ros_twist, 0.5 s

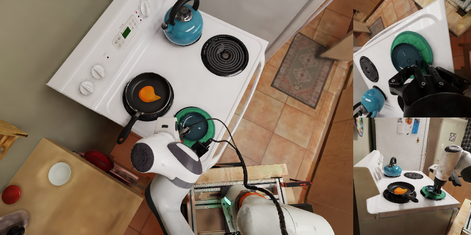R 306 264 47, 23 -33 -91, -56 72 -41, 24. Camera 225 300 749, 22 -2 -97, -6 -100 1

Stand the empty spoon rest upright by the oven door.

twist: {linear: {x: 0.001, y: -0.001, z: -0.001}, angular: {x: 0.00, y: 0.00, z: 0.00}}
gripper: {position: 0.025}
